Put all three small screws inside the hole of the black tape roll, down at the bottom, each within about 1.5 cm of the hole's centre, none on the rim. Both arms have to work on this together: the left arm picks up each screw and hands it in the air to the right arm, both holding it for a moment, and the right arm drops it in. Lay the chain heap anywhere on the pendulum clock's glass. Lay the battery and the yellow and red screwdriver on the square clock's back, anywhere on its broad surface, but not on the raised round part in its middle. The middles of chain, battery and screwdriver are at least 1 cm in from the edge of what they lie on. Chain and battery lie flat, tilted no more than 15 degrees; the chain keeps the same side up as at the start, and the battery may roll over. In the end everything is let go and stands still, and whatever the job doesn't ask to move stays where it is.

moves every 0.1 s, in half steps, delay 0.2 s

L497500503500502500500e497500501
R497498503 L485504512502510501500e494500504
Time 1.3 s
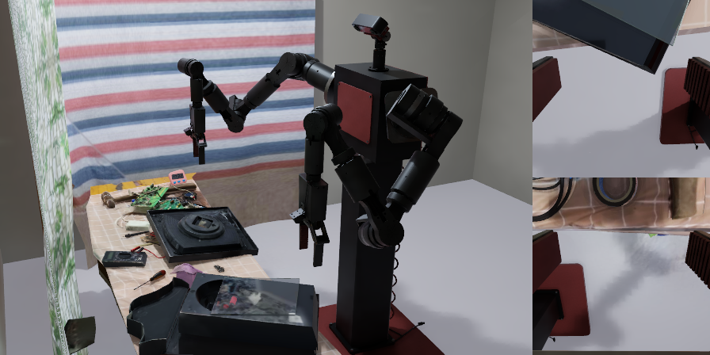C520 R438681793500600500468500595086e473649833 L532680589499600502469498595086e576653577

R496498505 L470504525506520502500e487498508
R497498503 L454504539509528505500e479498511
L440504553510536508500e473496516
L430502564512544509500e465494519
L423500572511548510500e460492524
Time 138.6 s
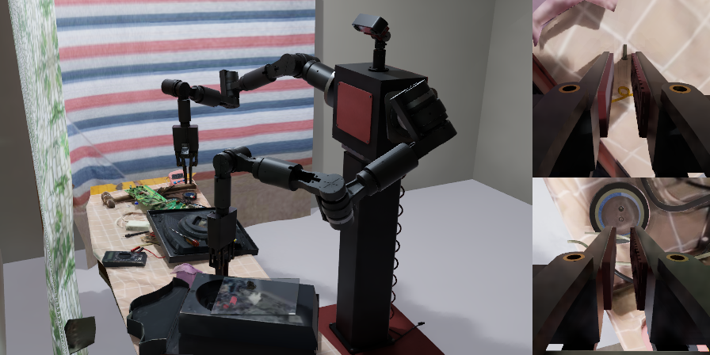C520 R427700790501600500400501500010e467631855 L471717623497600498550504587013e545632589

L502504501e502506501
L504508501e506516506
L504510501e507518509
L504506501e504510506
hold
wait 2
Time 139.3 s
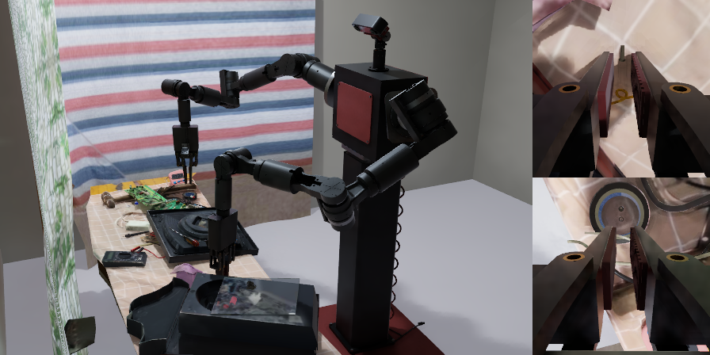C520 R427700790501600500400501500010e467631855 L471719623496600498550504587013e546634590

hold
L500504500e501504503
L501510498e504512506
L502512501e506514506
L502508501e503508503
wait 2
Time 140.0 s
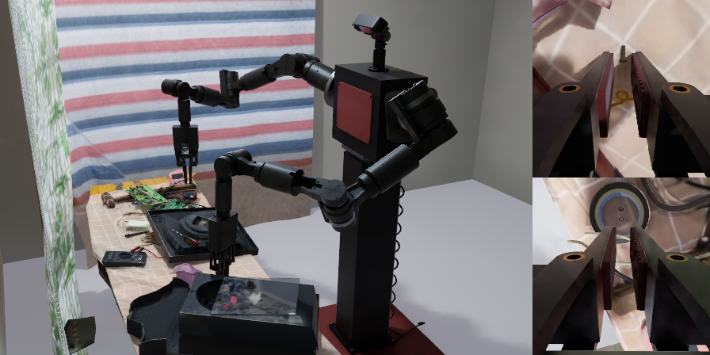C520 R427700790501600500400501500010e467631855 L471720623496600498550504587013e547636591

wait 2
L502500501500500500495
L502500501500500500495
L500502500500502500495
L500502500501500498495
L502500501501500498495
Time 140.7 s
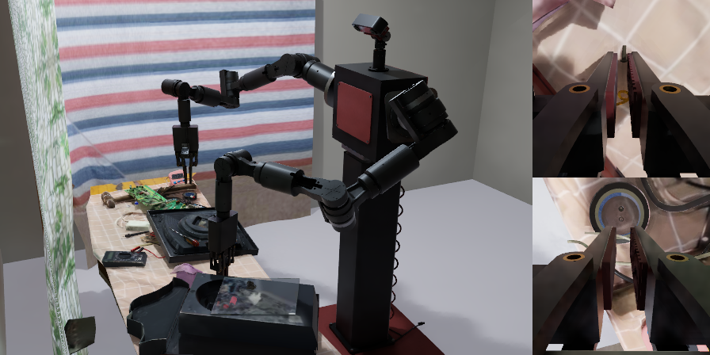C520 R427700790501600500400501500010e467631855 L471720623496600498550504586007e547636591

hold
hold
hold
L501494503502500501506
L501486503
L501478503
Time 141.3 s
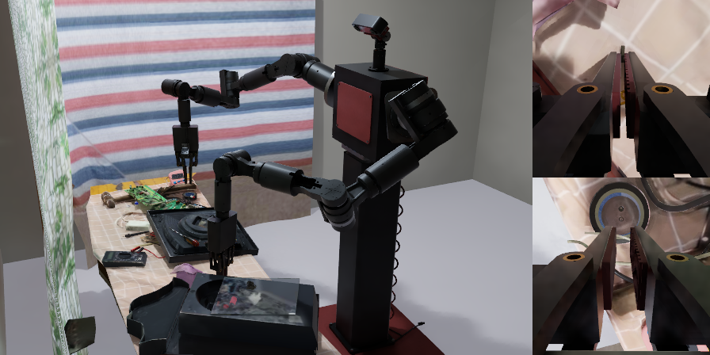C520 R427700790501600500400501500010e467631855 L471720623497600498550503587003e546635591

L501472504
L498470506
L499482504
L497494501
hold
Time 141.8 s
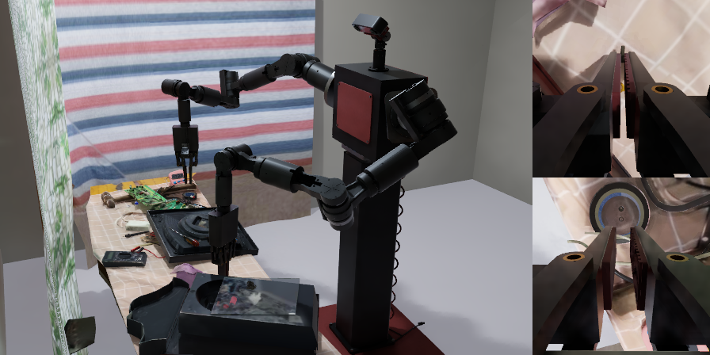C520 R427700790501600500400501500010e467631855 L472715624497600498551503586003e546634590

hold
L499496504500502500500e497498501
L496492516504508499500e495496502
L492484533511516500500e492492505
L489478549515522499500e489488507
L486468561519528500500e484484509
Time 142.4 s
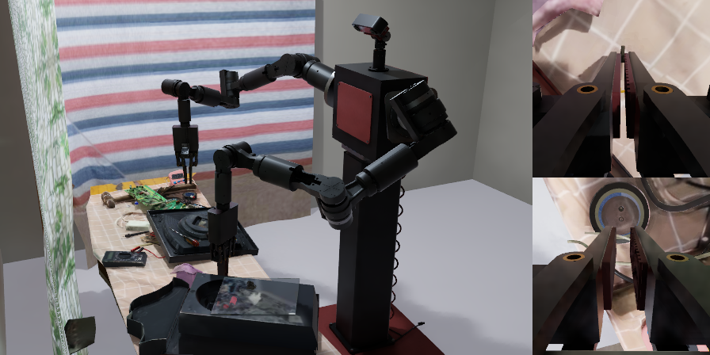C520 R427700790501600500400501500010e467631855 L471713627497600502556500583003e545633591

L483458575525534503500e484480509
L480448584528538506500e481478510
L477440592529540508500e479476511
L479432594530540511500e478474513
L480422597531540513500e480474514
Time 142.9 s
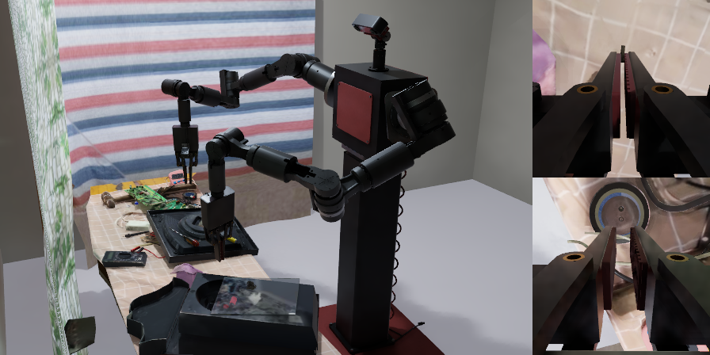C520 R427700790501600500400501500010e467631855 L467703647499597524581487557003e541628593

L480416595532540516500e480472514
L481414593532540518500e480472514
L484414586530536517500e482474515
L485416576527530518500e484476514
L489426564524526517500e488480509
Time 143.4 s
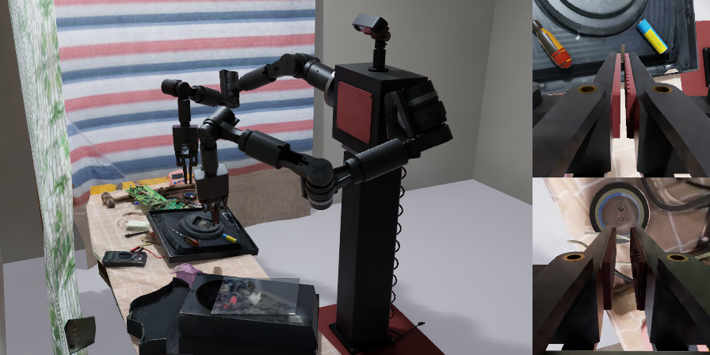C520 R427700790501600500400501500010e467631855 L463682671500586551598489518003e536622596

L491436554520522516500e488482509
L493450538515514512500e493486508
L497470520508508507500e496492505
L499488508e497496503
hold
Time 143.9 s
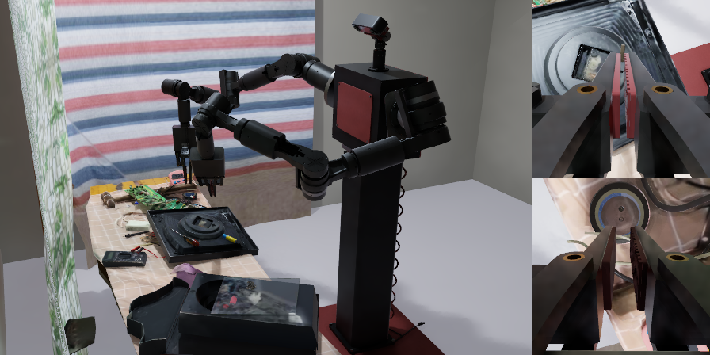C520 R427700790501600500400501500010e467631855 L461668682500577564600500500003e534618598

hold
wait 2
R504502472493500502500e501510492
R518504392477498504500e507534469
R540496291456496505500e515564435
R566464213438496505500e523580406
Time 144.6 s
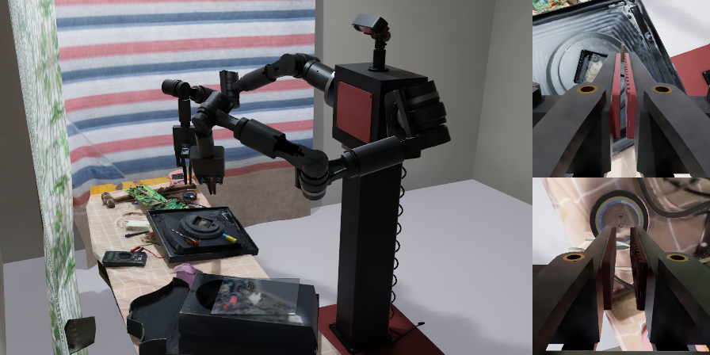C520 R427700782499600493400499501010e468634851 L461667683500577564600500500003e534618598

R597416169425498502500e535586385
R567434297452496502500e524552428
R579408312451496499500e527544425
R600362277438500495500e537548403
R616340287439496493500e539542397
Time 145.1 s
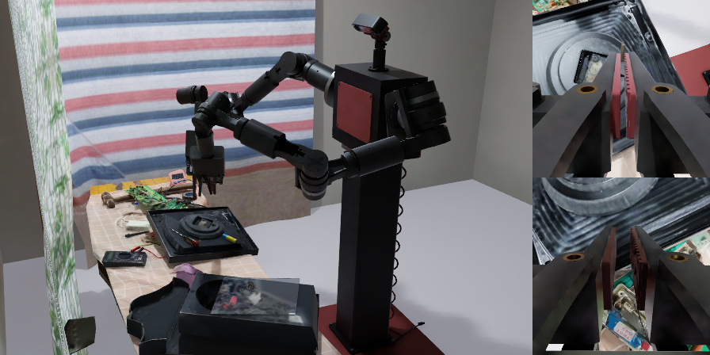C520 R444685719497584446400497502010e474649831 L461667683500577564600500500003e534618598

R575388374462496495500e527522431
R533452450484498498500e510508472
R509490488
hold
hold
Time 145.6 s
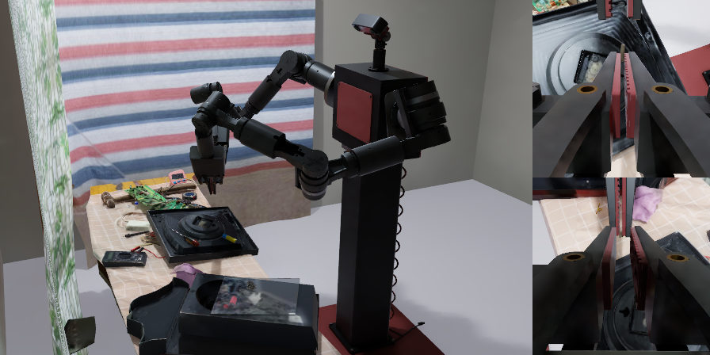C520 R461661690501564423400501500010e480655817 L461667683500577564600500500003e534618598

hold
R502506494e501500496
R503518480e507504488
R506520477e508504484
R505512487e504502489
R501502496
hold
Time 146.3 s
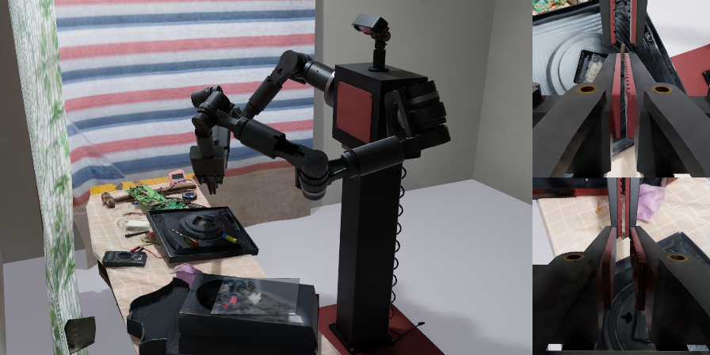C520 R462665687501564423400501500010e481656816 L461667683500577564600501500003e534618598

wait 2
R501500496e498498495
R499502491e498498493
R499502491e499498491
R499502496e500498494
hold
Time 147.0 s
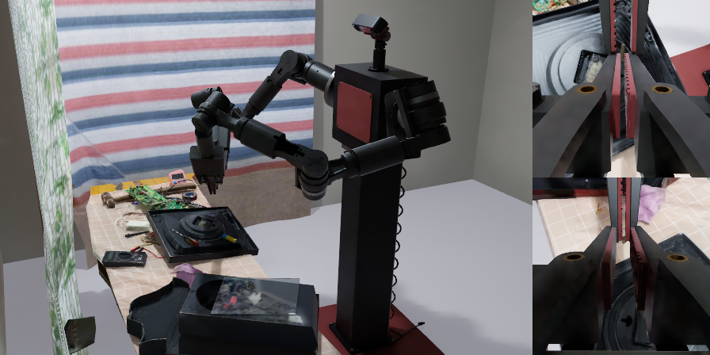C520 R461665685501564423400501500010e481656816 L461668683500577564600500500003e534618598

hold
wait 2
R500500500500500500495
R500500500500498500495
R500500500500500500495
hold
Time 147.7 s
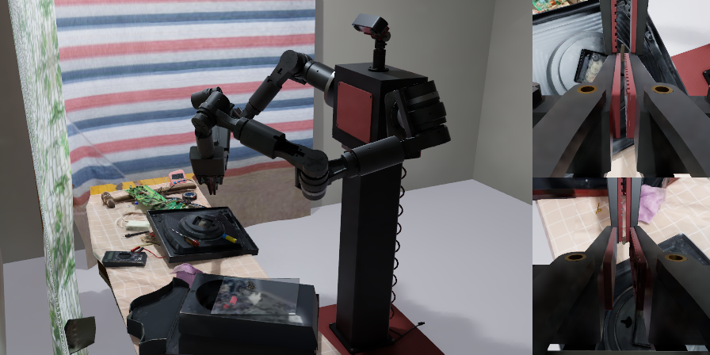C520 R461665685501564423400501499002e481656815 L461668682500577564600501500003e534618598

hold
hold
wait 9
L500500500500500500514
L500500500500500500510
L499492491500500500540
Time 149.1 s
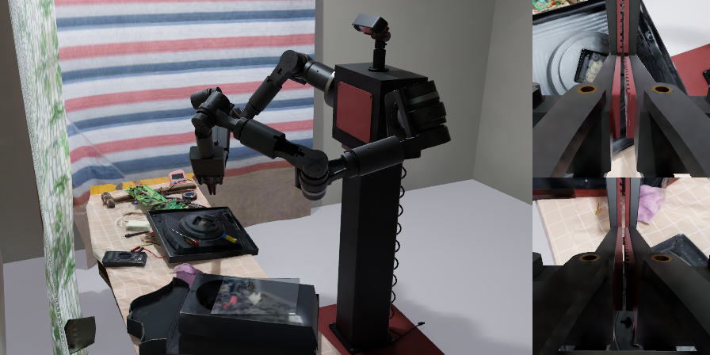C520 R461665685501564423400501500001e481656815 L461668682500577564600501500004e534618598

L500484483500500500535
L499478478500500500526
L498480476500500500508
L498480476
L499488485
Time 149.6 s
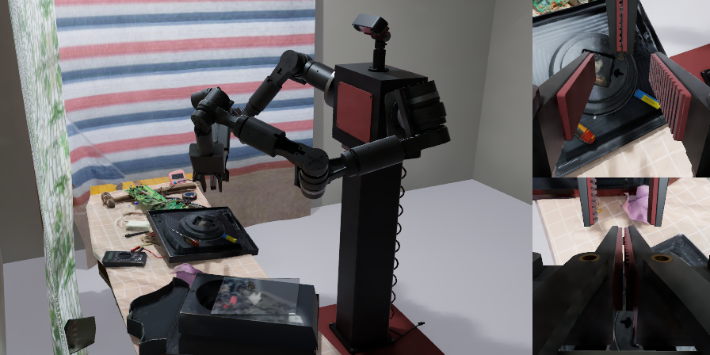C520 R461665685501564423400501500001e481656815 L461664680500577564600501499042e534617597

L499496496
hold
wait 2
R488522521508500501500e492494510
R452578585528500504500e479484541
R410636672550500508500e462468580
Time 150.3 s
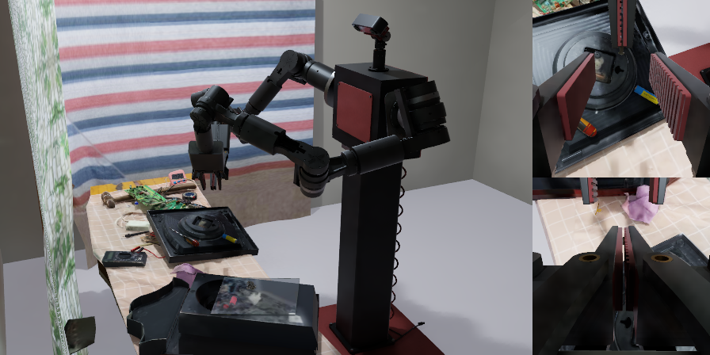C520 R461666686501565424400501500001e480655819 L461662678500577564600501500042e534616596

R386658750566502505500e455452611
R425596673544502503500e471464575
R430576700549502501500e472454577
R422578780565502498500e466430598
R439548703545506499500e479450571
